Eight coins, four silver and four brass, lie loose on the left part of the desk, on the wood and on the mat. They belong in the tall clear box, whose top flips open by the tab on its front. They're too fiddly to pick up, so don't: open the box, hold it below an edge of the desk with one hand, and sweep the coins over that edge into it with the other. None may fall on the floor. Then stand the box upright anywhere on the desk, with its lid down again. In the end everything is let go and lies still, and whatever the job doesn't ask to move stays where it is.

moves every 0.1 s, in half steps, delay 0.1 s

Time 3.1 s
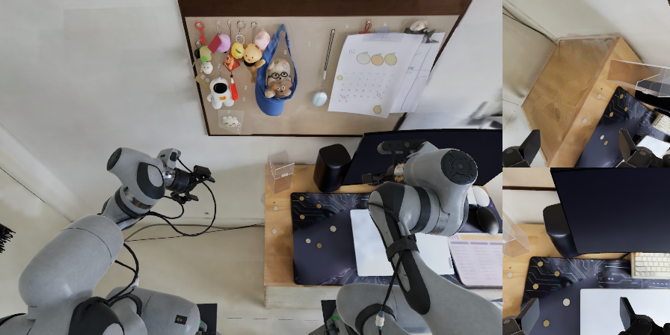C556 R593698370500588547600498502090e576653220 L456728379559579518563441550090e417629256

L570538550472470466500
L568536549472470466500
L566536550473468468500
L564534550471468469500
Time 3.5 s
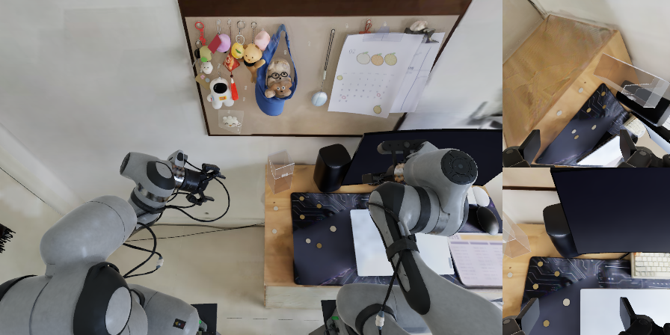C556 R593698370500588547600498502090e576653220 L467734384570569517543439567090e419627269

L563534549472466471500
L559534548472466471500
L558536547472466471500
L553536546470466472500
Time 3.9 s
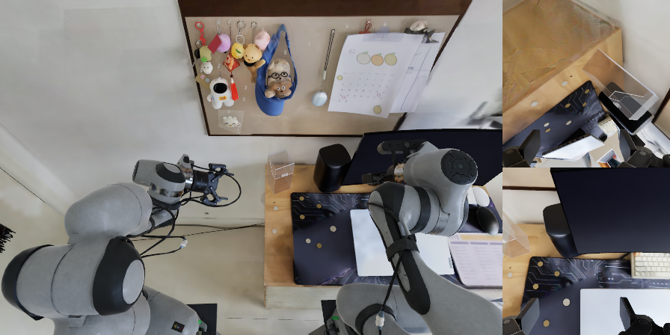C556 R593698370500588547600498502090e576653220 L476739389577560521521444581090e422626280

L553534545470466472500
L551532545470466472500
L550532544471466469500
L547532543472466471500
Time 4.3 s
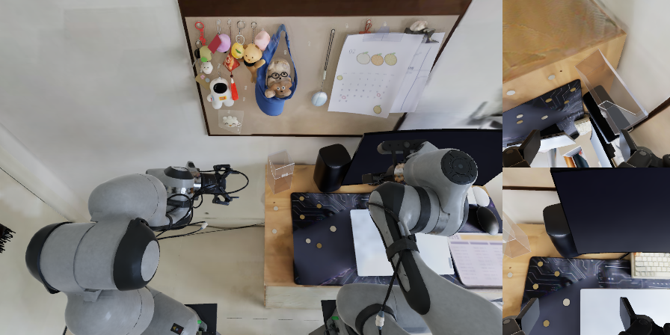C556 R593698370500588547600498502090e576653220 L483744394581552528497456590090e427627290

L546534541472466471500
L545534541470466472500
L544534540470466472500
L541534539471464474500
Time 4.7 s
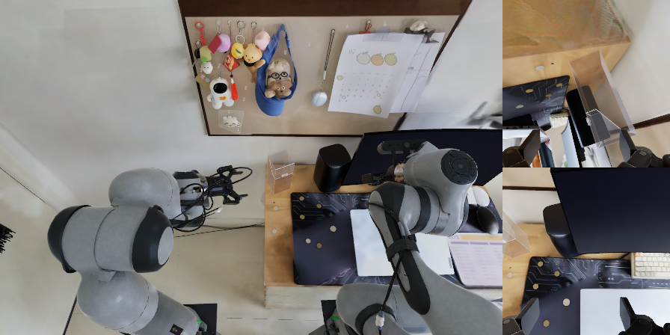C556 R593698370500588547600498502090e576653220 L488749399582544536475471592090e432629298

L539534538471464474500
L540536535471464474500
L540536537473464473500
L543542538478472479500
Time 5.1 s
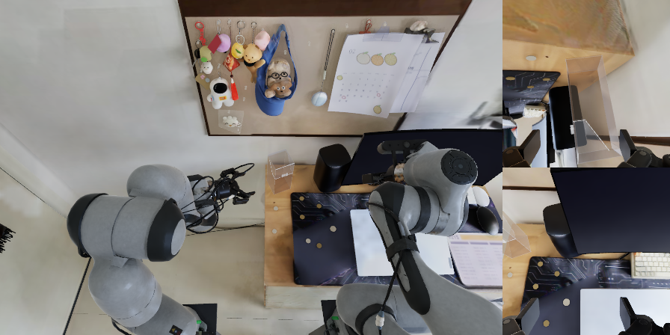C556 R593698370500588547600498502090e576653220 L493755403579539547454489588090e436632305

L542544536485480485500
L540540535489488490500
L536534532491492491500
L532528527495494493500
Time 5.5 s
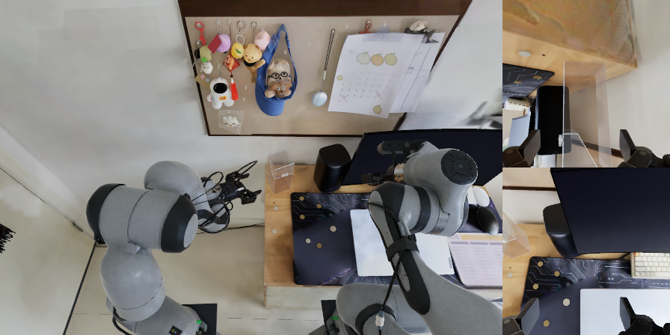C556 R593698370500588547600498502090e576653220 L498761407577538550446498584090e441635310

L528522523498496495500
L524516520
L523514516
L523512516
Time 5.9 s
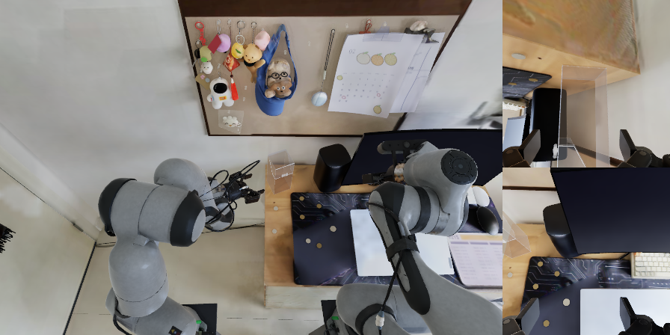C556 R593698370500588547600498502090e576653220 L500764409577538551445499584090e443638314

L522512514
L522512514
L518508512
L515504509
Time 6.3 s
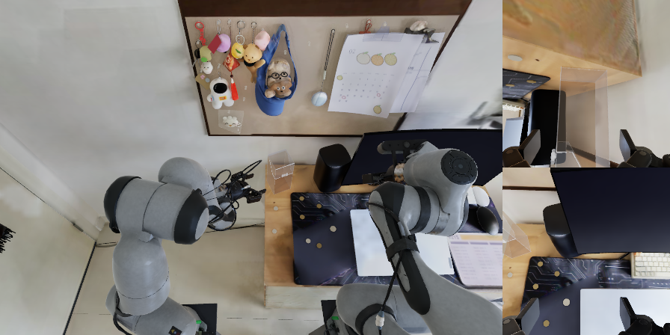C556 R593698370500588547600498502090e576653220 L502766410577538551445500584090e445639316

L512500508
L510498507
L510498507
L510498507
L510498507
L510498507
L509498505
L509500505
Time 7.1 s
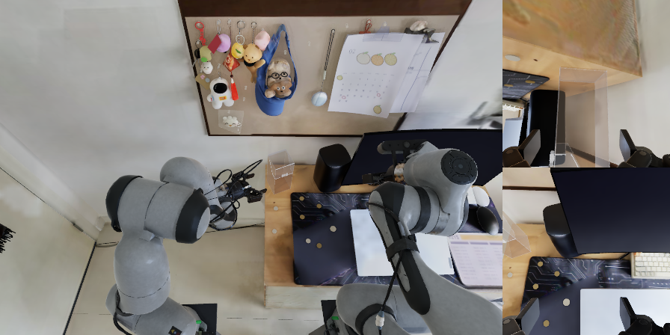C556 R593698370500588547600498502090e576653220 L503766411577537551445500583090e445640317

L505502502
L503502503
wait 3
L516506511503502501500
L529512520
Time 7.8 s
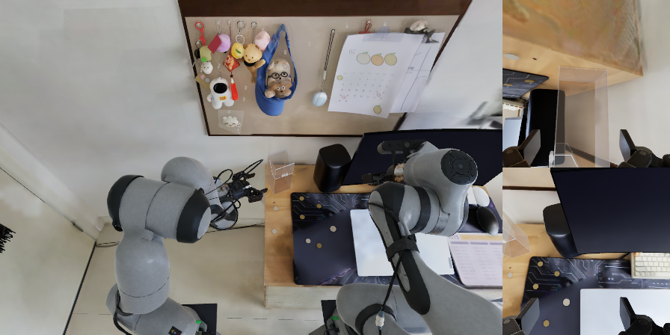C556 R593698370500588547600498502090e576653220 L503766411578537551445500583090e446640318

L540518526503504501500
L543522529
L543524527
L540522526
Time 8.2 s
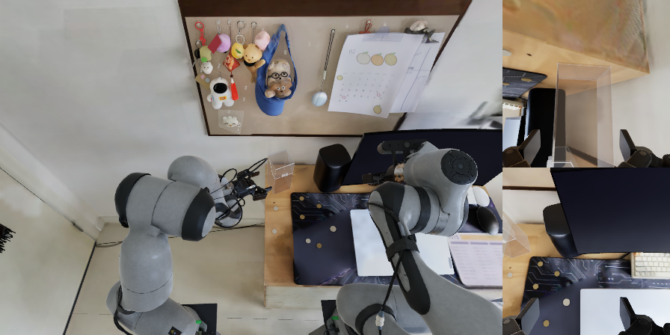C556 R593698370500588547600498502090e576653220 L510767415579536550446500584090e448643320

L533520525500502504500
L527516527500504504500
L523514527500510504500
L523512527500516504500
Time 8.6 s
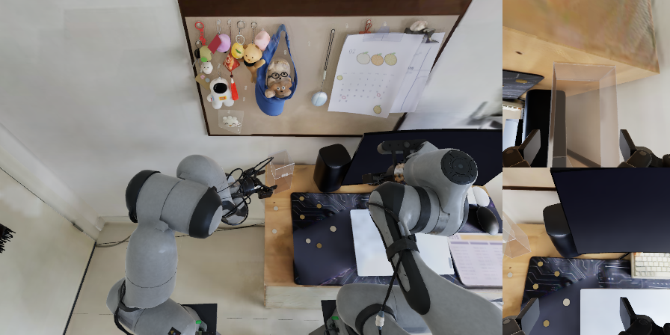C556 R593698370500588547600498502090e576653220 L515769418580535549448499585090e451646323

L524514520497522503500
L524512515497522503500
L519512513496520502500
L511508510496514502500
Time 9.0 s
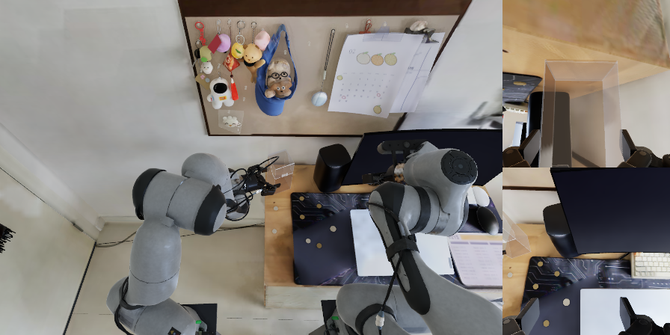C556 R593698370500588547600498502090e576653220 L520771421583536542456498590090e453649326

L508506508496512502500
L506504504498510501500
L508502503497510499500
L512502501496512500500
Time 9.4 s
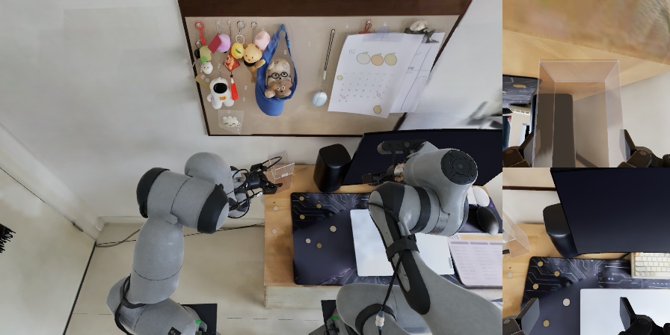C556 R593698370500588547600498502090e576653220 L522772422585536538460497592090e454651328

L507504501496510500500
L503502501496508500500
L498502501496506502500
L497500497
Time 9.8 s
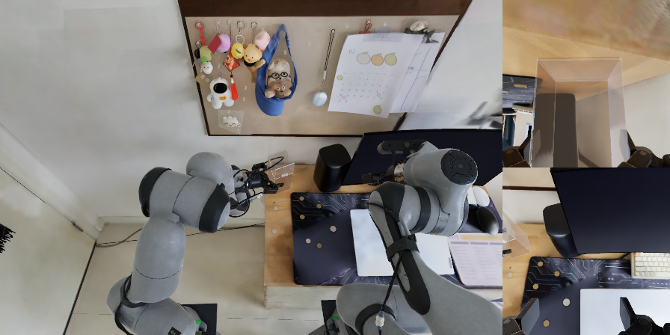C556 R593698370500588547600498502090e576653220 L524772422586536536462498593090e454652329

L495500498
L495500498496504502460
L495500498496504502460
L495500498496504502460
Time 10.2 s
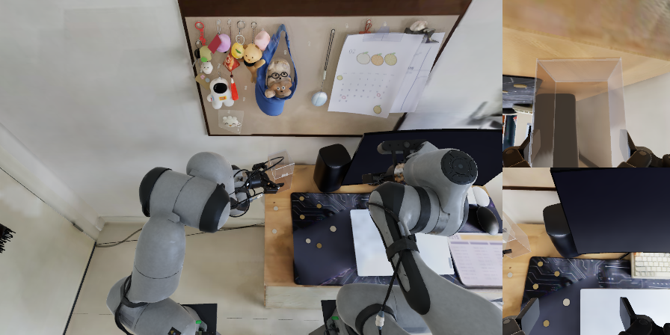C556 R593698370500588547600498502090e576653220 L524772422586536536462498593082e454652329

L495500498496504502460
L493500499496504502460
L493500499498502501460
L493500499
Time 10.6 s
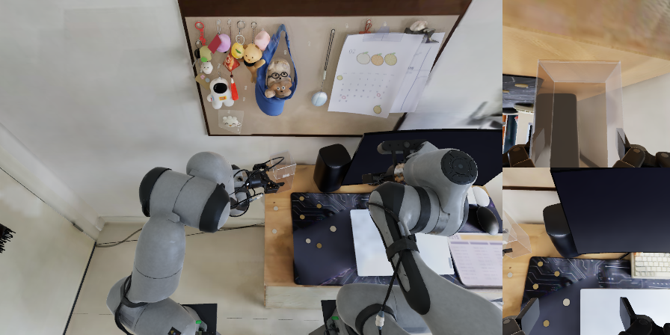C556 R593698370500588547600498502090e576653220 L524772422586537535463498593082e454652329

L493500499
L493500499
L493500499
L493500499
L493500499
L496500500
hold
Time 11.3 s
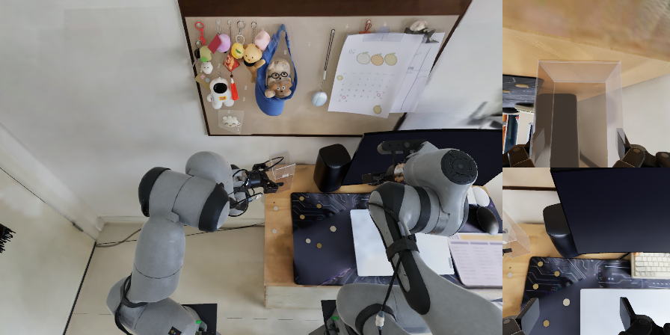C556 R593698370500588547600498502090e576653220 L523772422586537534464499593082e454652329

hold
hold
R482502513496498502486 L500482500
R463506525492494501486 L500464500
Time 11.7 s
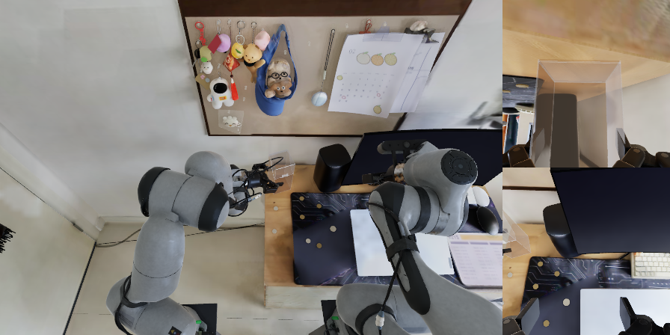C556 R593698370500588547600498503088e577652220 L523772422587537534464499593082e453652329

R440510542487492501475 L494440496
R421510554484490503487 L489418494
R419506560485492505488 L486406493
R415506564485492505486 L477400477493498494490
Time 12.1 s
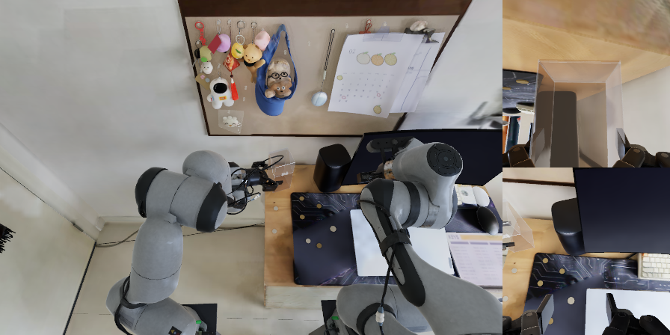C556 R584700373499591542600498508062e579647225 L522767423586538533465498594082e452649327

R412508563486492504487 L470402461486498493490
R416506557486492504489 L466408454483498490490
R412508552488492503487 L467420445477496488490
R405508548489492505487 L468430438474496485490
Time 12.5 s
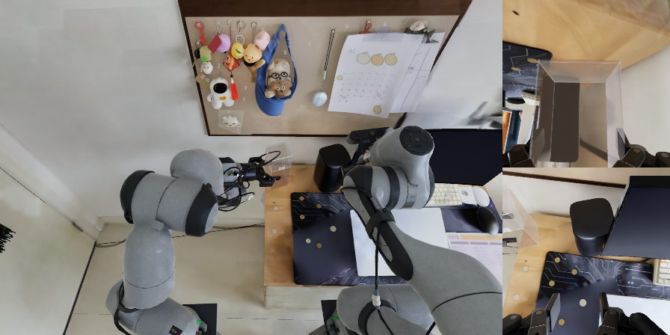C556 R575702379497593537599498512049e580640234 L519758420587539531465506593082e448644322

R410508544489494505486 L474440435473498484490
R406510539491494504486 L475444434470498481490
R402512537490494502486 L475446434467498480490
R405512533491494504488 L478448440470498481490
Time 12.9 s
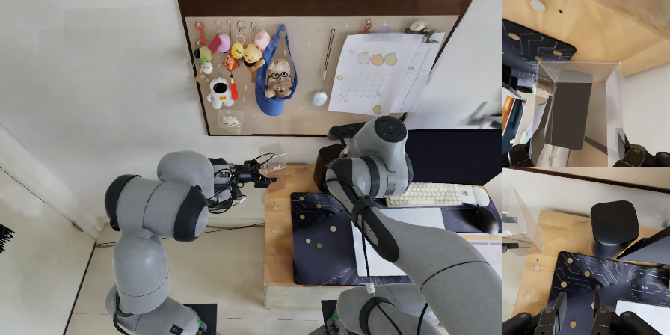C556 R561705384496594532598499518022e580635244 L514753412589539525464524590082e443639317

R401512528491494504486 L476446441470498481490
R398514526493494503487 L475444439469498479490
R402512521493494503489 L478446440470498481490
R400514516493494503491 L475446439470496481490
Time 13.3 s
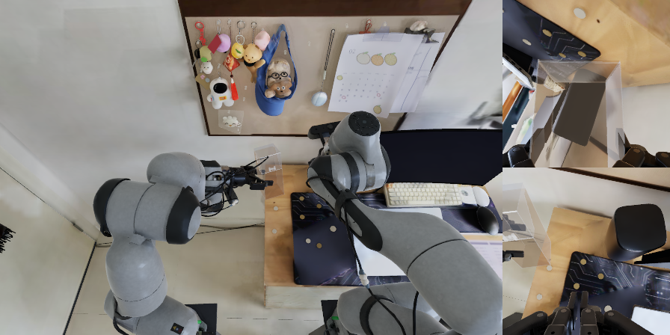C556 R548708387495596529598498522008e579632251 L510751405591536519466541585082e440637314

R396514513493494503491 L477446438469496479490
R402514511493494503491 L479446442471496480490
R398514506493494503500 L478448440469498479490
R396514502493492503500 L475450439469498479490
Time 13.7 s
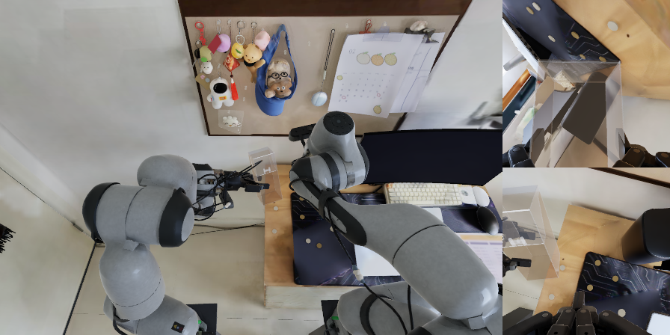C556 R535711386495596526597498526000e578630256 L507748398593533515468557576082e437635311

R402514500495494504500 L477452442470498481490
R399514494495494504500 L475454443470496481490
R397514491495494504500 L477456442469496479490
R403512488493494505500 L479456444471496480490
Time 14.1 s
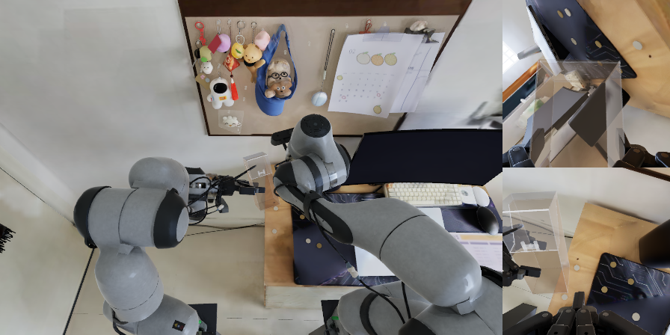C556 R522714385494597525595498531000e576628261 L503747391595529510472571565082e434634309

R401512483493494505500 L477460442470496481490
R400514481493494505500 L477462442469496479490
R403512479495494504500 L478462444470496481490
R409512477495494504500 L477464449471496480490
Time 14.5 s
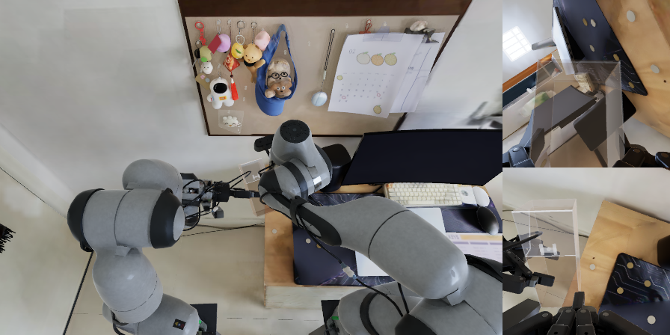C556 R510717381494597523594498535000e575628264 L499747383597524507476582552082e433633308

R418510477495496504500 L480464454475496483490
R428506481495496504500 L484464459477496484490
R438504484 L486464464482498484490
R447502489 L489464470485498485490
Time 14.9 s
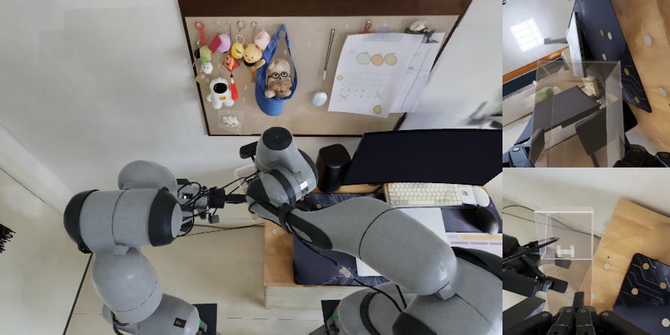C556 R500719377493597522592498538000e574627266 L496747378598519505480589540082e431633309

R454502490497500503500 L490464474487498486490
R459500492 L490466478488496488490
R463500495 L491468480491496489490
R463500496497500503500 L491468480491496489490
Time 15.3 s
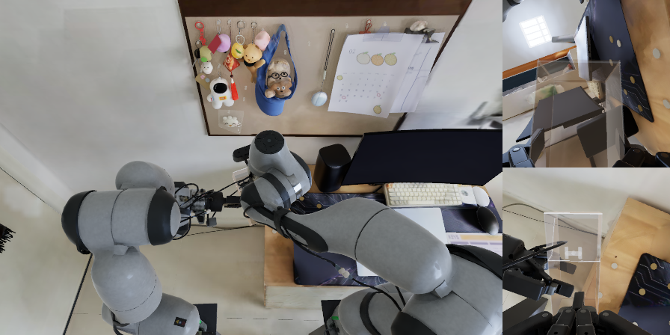C556 R496720375493597522592498539000e573627267 L495747375598517504483593534082e430633309

R465500496 L493468479491498489490
R465500496 L491468480491498489490
R471500498 L493468484493498490490
R474498501 L495468489498496490490
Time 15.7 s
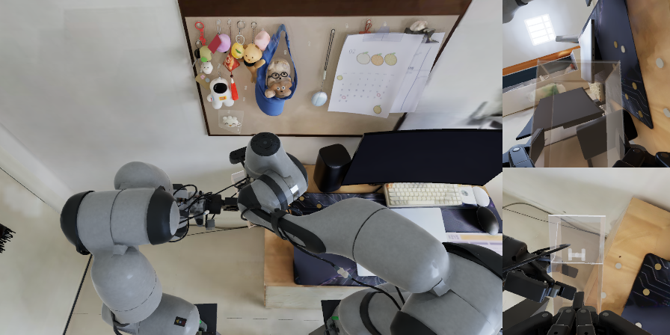C556 R494720373492597521592499540000e573627268 L494747372599516503484594529082e430633309

R479496503 L499468492499496492490
R482496504 L499468494500498491490
R482496504 L500466496500498491490
R482496504 L501466497500498491490
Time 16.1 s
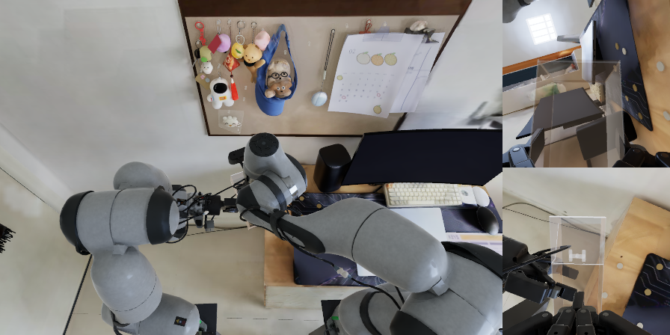C556 R494720373492597521592499540000e572627268 L494747372599515503485595528082e430633309

R482496504 L499468498500496491490
R482496504 L499468498501496493490
R484498503 L499468498501496493490
R489500500 L499468498501496493490
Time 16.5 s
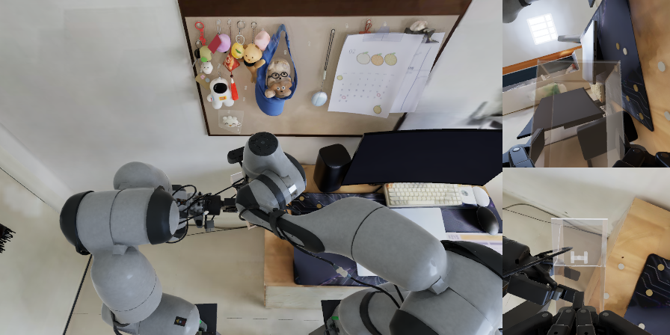C556 R492720374491597521592500539000e572627269 L494746372599515503485595528082e430633309

R496500500 L499468498501496493490
L499468498501496493490
L499470498501496493490
L501476497
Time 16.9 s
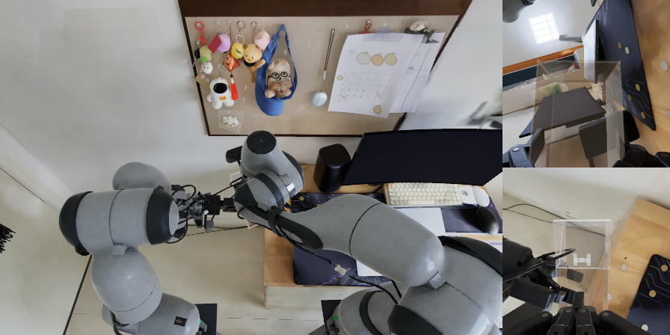C556 R491720374491597520592500539000e572627270 L493745372599513503487595528082e430633308

R504498498 L502484499
R503498497 L502490499
R503498497 L503494501
R504498498 L503494503
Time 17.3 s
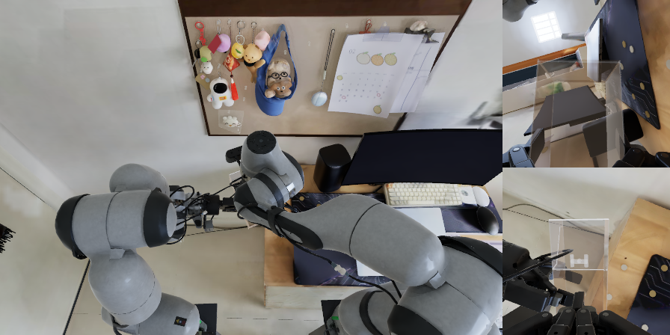C556 R491720374491597520592500539000e572627270 L493743371599512504487595529082e429632307

R504498498 L503494503
R504498498 L503494503
R504498498 L503494503
R504500498 L503494503
R504500498 L503494503
R504500498 L503496503
R504500498 L503496503
R504500498
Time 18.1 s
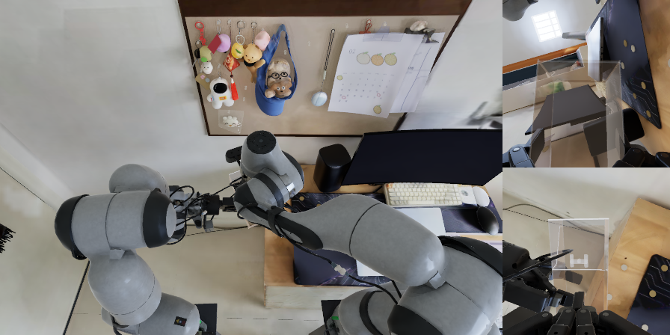C556 R491720374491597520592500539000e572627270 L493743371599512504488595529082e429632306

R504500498
R504500498
R504500498
R504500498
R504500498
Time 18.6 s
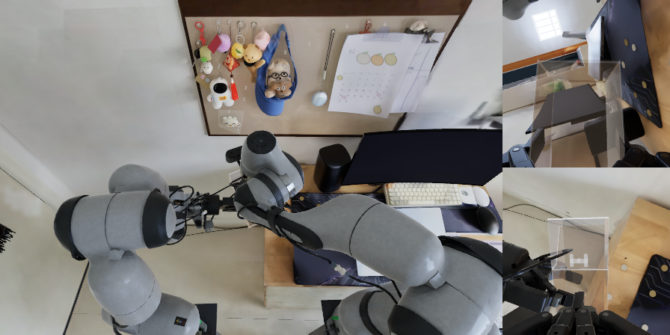C556 R491720374491597520592500539000e572627270 L493742371599511505488595529082e429632306

R504498498
hold
hold
hold
hold
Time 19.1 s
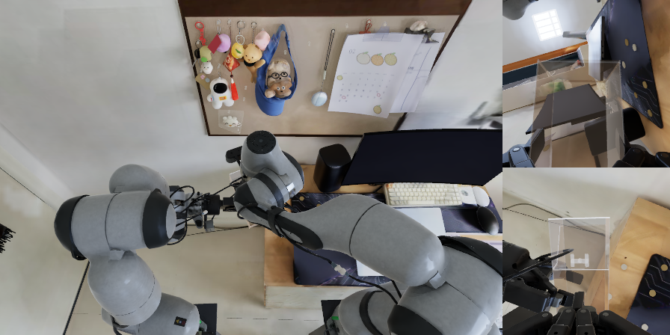C556 R491720374491598520592500539000e572627271 L494742371599511505488595529082e429632306

hold
R498516505500500496500
R492532512500502491500
R488546518502504490500
R485556526501504488500
R485552531501502493500
R484544533
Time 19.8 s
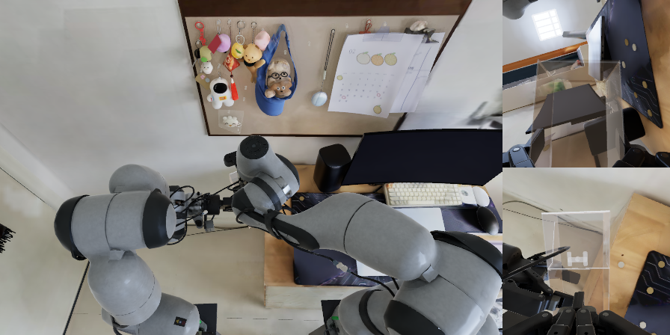C556 R491726374497598521593495537000e570627274 L494742371599511505488595529082e429632306

R484536533
R484530533
R481518537
R478508540
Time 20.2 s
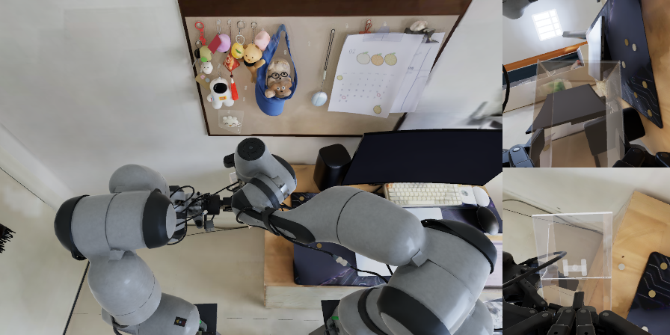C556 R491730376497598520593495536000e569627279 L494742371599511505488595529082e429632306

R476492544497498499500
R475480546492498497500
R475474546487500495500
R474472549484498494500
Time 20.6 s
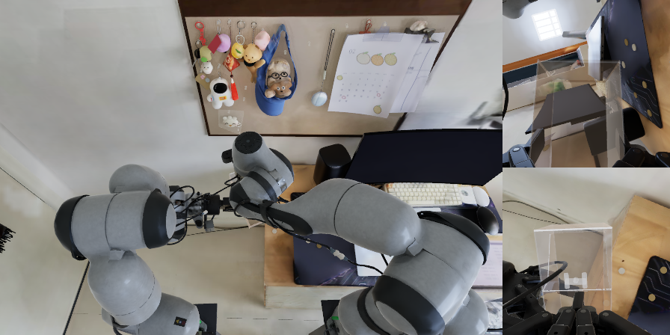C556 R489727380498598518593495536000e568627284 L494742371599511505488595528082e429632306

R470474557483498492500
R468476562482498493500
R465482568479498492500
R464486573479498492500
